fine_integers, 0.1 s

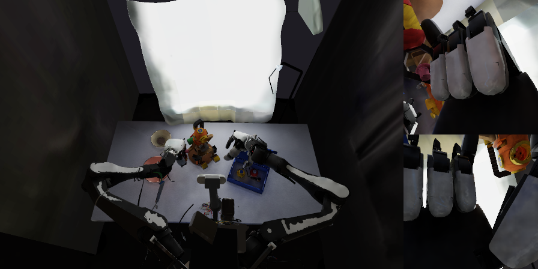R 408 -80 191, -8 84 -53, -94 11 32, 61, tips 31 117 77, 34 31 83, 22 77 10, 38 76 -3, 52 74 -17. L 420 141 95, 3 -65 -76, 100 6 -1, 43, tips 32 -103 76, 33 -34 78, 21 -71 12, 36 -70 -1, 51 -70 -13. Camera -127 9 1200, 53 3 -85, 4 -100 -2
40764,-7982,19142,-14261,19102,11234,6081,3106,11709,7674,3423,3106,8276,2227,7727,969,3828,7575,-305,5177,7409,-1745,42025,14115,9508,17523,18555,-6554,4324,3157,-10284,7570,3270,-3363,7827,2129,-7092,1174,3557,-6994,-56,5113,-6959,-1264

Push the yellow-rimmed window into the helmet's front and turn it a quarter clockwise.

40756,-7978,19143,-14262,19102,11236,6608,3109,11686,7674,3431,3167,8267,2226,7727,969,3828,7575,-305,5179,7410,-1741,41929,15740,11562,17509,18559,-6536,4904,3158,-10278,7569,3271,-3369,7826,2129,-7092,1173,3555,-6994,-59,5113,-6959,-1264
